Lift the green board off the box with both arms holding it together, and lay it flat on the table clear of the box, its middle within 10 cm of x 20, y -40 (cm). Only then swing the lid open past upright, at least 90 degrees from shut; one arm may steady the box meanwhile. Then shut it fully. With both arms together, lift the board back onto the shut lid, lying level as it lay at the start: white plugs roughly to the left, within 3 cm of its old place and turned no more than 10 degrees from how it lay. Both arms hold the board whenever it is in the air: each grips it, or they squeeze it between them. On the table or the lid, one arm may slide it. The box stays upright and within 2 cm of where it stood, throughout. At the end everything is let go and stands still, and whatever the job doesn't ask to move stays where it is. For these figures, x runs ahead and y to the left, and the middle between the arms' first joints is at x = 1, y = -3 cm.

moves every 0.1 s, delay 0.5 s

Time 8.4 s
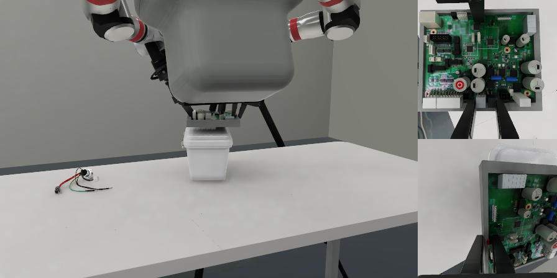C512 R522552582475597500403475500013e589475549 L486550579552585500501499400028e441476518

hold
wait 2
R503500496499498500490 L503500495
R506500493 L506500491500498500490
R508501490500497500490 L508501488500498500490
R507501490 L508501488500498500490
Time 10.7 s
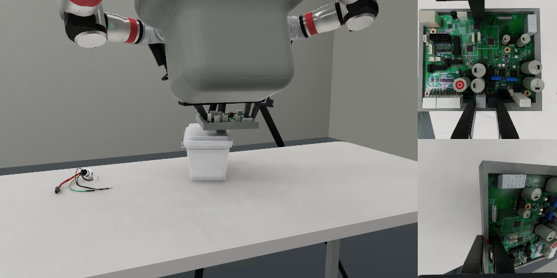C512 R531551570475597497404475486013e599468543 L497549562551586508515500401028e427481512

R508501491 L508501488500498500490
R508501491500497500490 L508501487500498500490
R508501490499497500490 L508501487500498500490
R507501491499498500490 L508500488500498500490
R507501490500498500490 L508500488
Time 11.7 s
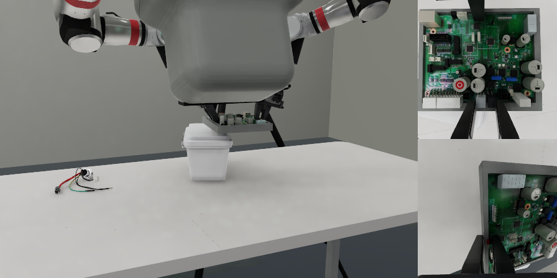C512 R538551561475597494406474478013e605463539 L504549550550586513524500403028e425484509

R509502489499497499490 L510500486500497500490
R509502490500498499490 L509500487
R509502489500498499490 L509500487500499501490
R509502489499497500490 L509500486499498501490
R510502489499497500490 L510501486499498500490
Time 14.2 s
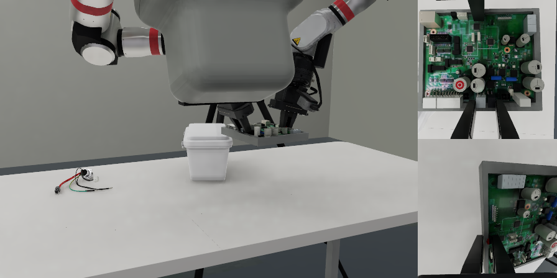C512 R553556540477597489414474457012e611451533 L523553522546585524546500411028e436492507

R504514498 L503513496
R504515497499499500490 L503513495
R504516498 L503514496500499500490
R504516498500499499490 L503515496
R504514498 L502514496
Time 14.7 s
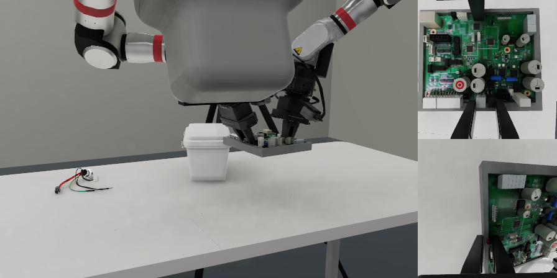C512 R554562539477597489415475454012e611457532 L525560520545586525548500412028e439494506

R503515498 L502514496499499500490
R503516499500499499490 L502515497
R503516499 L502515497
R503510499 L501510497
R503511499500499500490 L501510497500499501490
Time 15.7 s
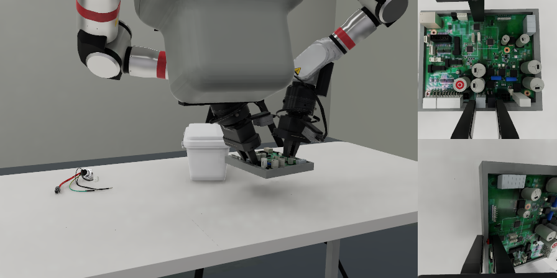C512 R555575538477597488416474452012e609469530 L527573518545585526551500414028e442500501

R502510500 L500509498
R502510500 L500509498
R502510500 L501509498500499500490
R503510499 L501509498
R503509499 L501508498
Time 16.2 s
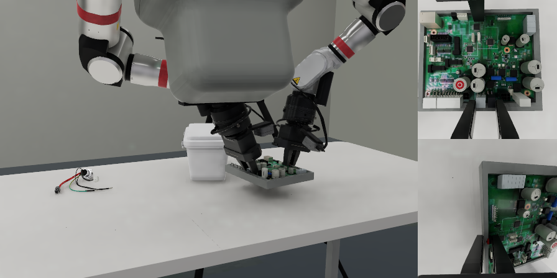C512 R556582538478597487417474451012e608474529 L527579518545585527551500414028e444503498

R503508500 L501507498
R503506500 L501506498
R503506499 L501505498
R503506499 L500505498
R503506499 L500505498
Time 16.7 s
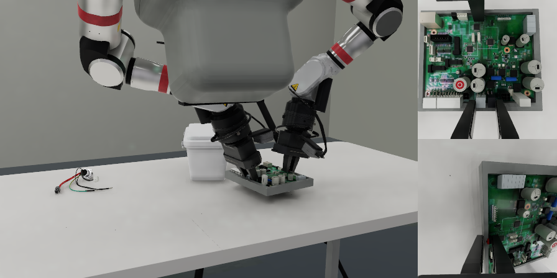C512 R556586538478597487417474451012e606477528 L527584518545585527552500415028e445504496

R503506500 L500505499e502505494
R503506500 L501504498e502505493
R503504500 L501503498
R503503500 L501502498
R503504500 L501503499
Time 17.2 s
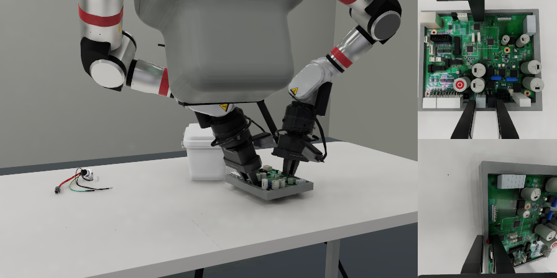C512 R556588538478597487417474451012e606479528 L527586517545585527552500415028e446505495

R503505500 L501504499
R503505500 L501504498
R503504499 L500503498
R503504499 L500503498
R503504500 L501503499
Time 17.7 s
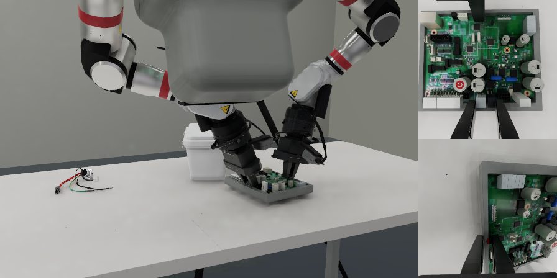C512 R556590538478597487417474451012e605480528 L527588517545585527552500415028e446506493

R503505500 L501504499
R503505500 L501504498
R503505499 L500503498
R503503499 L500502498
R503502499 L501501498
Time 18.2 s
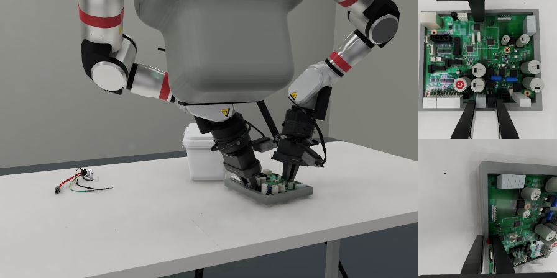C512 R556591538478597487417474451012e604481528 L527589518545585527552500415028e447506493

R503502499 L501501498
R503503499 L501501498
R503503499 L501501498
R503502499 L501501498
R503502499 L500501498
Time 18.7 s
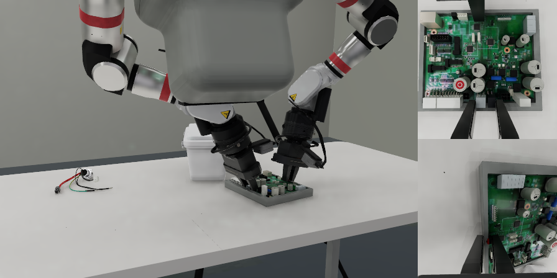C512 R556592538478597487417474451012e604482528 L527590518545585527552500415028e447507493

R503503499 L500501498
R503503499 L501501498
R503502499 L501501498
R503502499 L501501498
R503503499 L501501498
R503503499 L500501498
R503502499500499499533 L500501498499500501514
R503502499500499499533 L501501498499500501513
R503502499500499499526 L501501498500500500511
R502502500500500500507
L499501499
L499501499
L499501499
R501494500 L498495498
R502488501 L496490497
R503490501 L498489498
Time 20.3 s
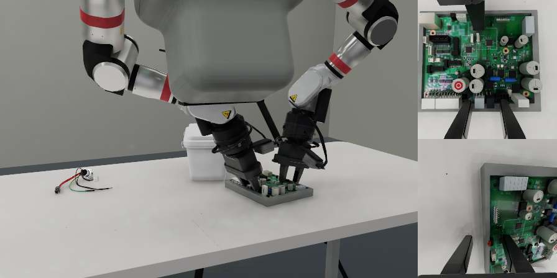C512 R556593538478597487417475450044e604482528 L528590517545585527552500415039e447507493

R502490501 L499488500
R501487500 L499486500
R501489501 L500489500
R500489500 L500489500
R499487499 L499487500
R500489500 L500488501
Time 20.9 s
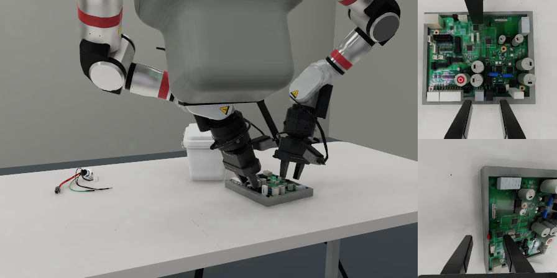C512 R557589538478597487417474450044e605479528 L526586516544585527552500415039e445506493

R500489500 L500489500
R500487499 L499487500
R499489500 L499488500
R500495500 L500494501
L501498500
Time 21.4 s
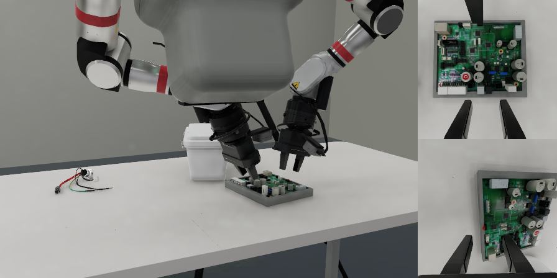C512 R556583538478597487417474450044e607474529 L526581516544585527552500415039e443505494

hold
hold
L497498502498498500500e498499501
L488497507495492498500e490499498
L475495515491483496500e477500493
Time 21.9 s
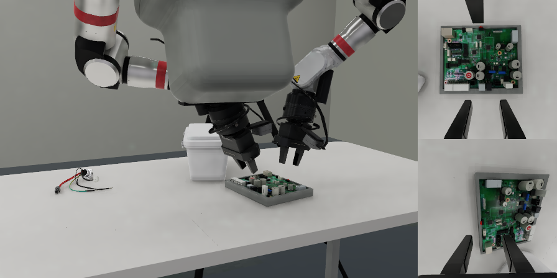C512 R556579537478597487417474450044e608472529 L526577516545585527552500415039e441504495

L462493521488475493500e466499487
L450489527486470491500e457497483
L437484531486466490500e451493477
L426477534488463489500e447489472
L418470534490462488500e446483467
L412464532493463489500e448478464
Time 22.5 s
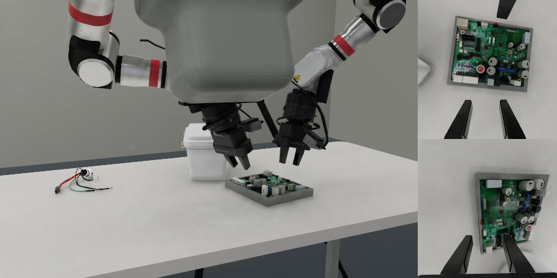C512 R556579538478597487417474450044e608472529 L517575521543586527569487429039e432503492

L410458528496466491500e452473463
L414453521499471493500e458469464
L423450516501475494500e464466467
L436452510502480496500e471467471
L450458505502485497500e479471476
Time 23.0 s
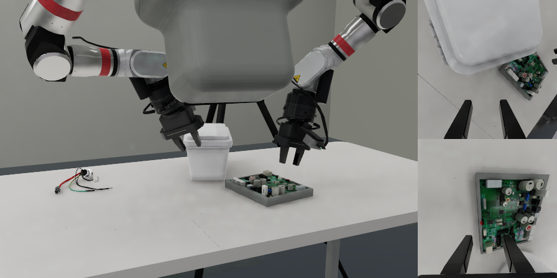C512 R556579538478597487417474450044e608472529 L479563538540584536591461489039e408496479

L465467502502490498500e485477482
L480480501502494499500e492486489
L494492500e497494496
L500498499
hold
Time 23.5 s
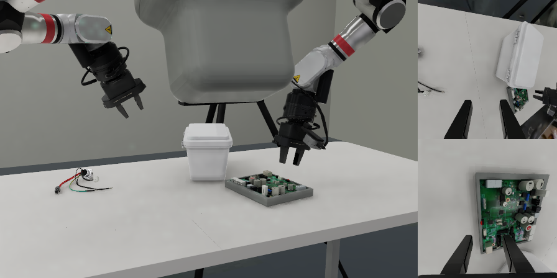C512 R556579538478597487417474450044e608472529 L442539545530580551584452526039e391482465

hold
hold
hold
hold
hold
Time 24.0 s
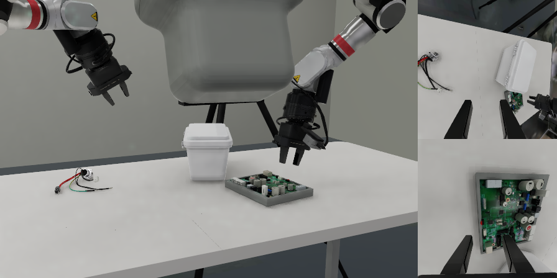C512 R556579538478597487417474450044e608472529 L437534546528579554582451530039e388477461

hold
R495500497
R490500494500500499500
R487500492
R486500493501499499500
R486500493
R485500493
R486500493501500500500
R485500493
R485500493501500499500
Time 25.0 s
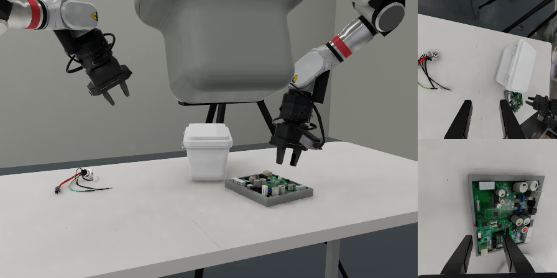C512 R553579535480597487416477450044e608474529 L437534546528579554582451530039e388477461

R486500493
R485500493
R486500493501500500500
R486500492
R486500491500499499500
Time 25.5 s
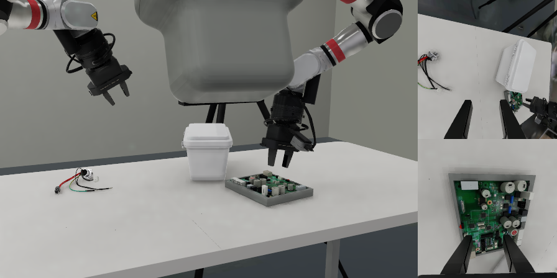C512 R546579531482598489416479450044e606479527 L437534546528579554582451530039e388477461

R486500492
R485500493501500500500
R486500492
R486500491
R486501491500500499500
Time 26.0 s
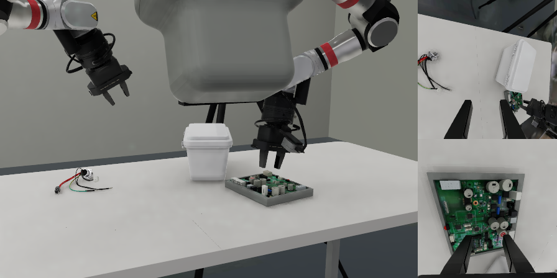C512 R540579527483598490416480450044e603484526 L437534546528579554582451530039e388477461

R486501492
R485500492
R486501492501499500500
R485501492
R486501492501500499500
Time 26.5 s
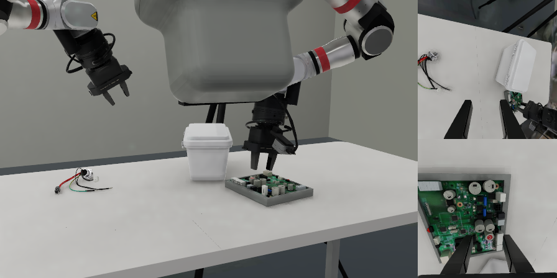C512 R534580523485598491415482450044e600489525 L437534546528579554582451530039e388477461

R486501493
R485500492
R486501492
R487501492500500499500
R487502492
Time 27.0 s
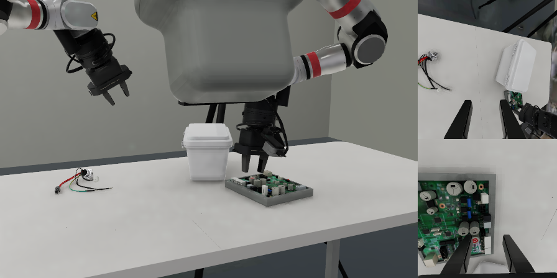C512 R527580520486599492415484450044e595495523 L437534546528579554582451530039e388477461

R486502493
R487503493501499500500
R487504493
R487504492501500499500e485507505
R490508494e486505506
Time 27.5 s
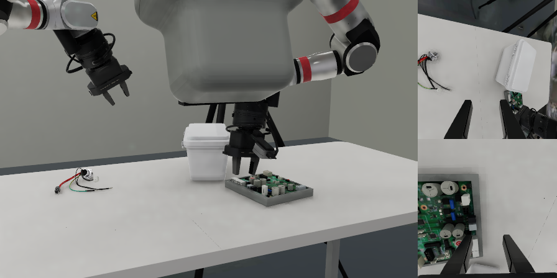C512 R521581516487599492415485450044e590500522 L437534546528579554582451530039e388477461

R492512497
R494512497
R496512498
R498514500
R500515501
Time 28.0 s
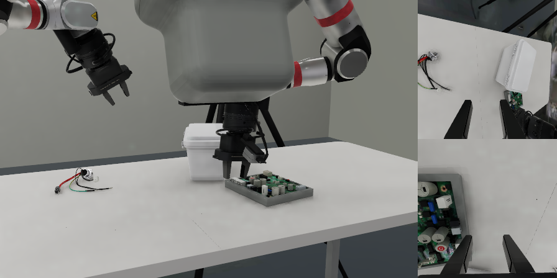C512 R515583512488599493415486449044e584504521 L437534546528579554582451530039e388477461

R502513501
R504513503
R505511503e499499504
R508506504
R511502507
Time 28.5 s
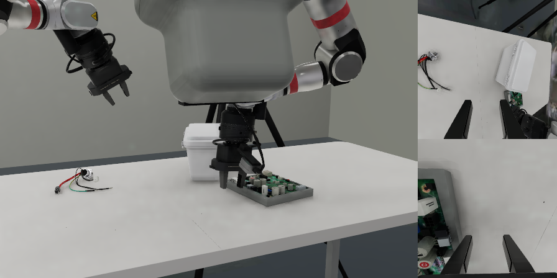C512 R514590512488599493415487449044e582506521 L437534546528579554582451530039e388477461

R512501509
R513500509
R513500508
R513500508
R513500508
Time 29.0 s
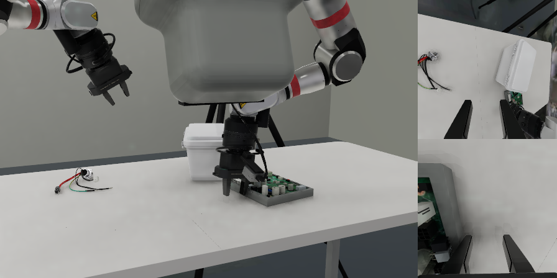C512 R517594513488599493415486449044e582505522 L437534546528579554582451530039e388477461

R513501508
R513501508
R513500508
R513500509
R512500509
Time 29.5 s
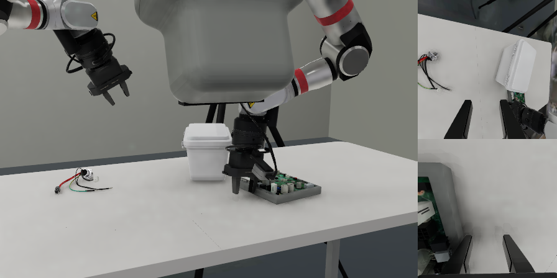C512 R523593517488599493415486449044e587501524 L437534546528579554582451530039e388477461

R513501509
R514501509
R514501508
R506496503
R498492499
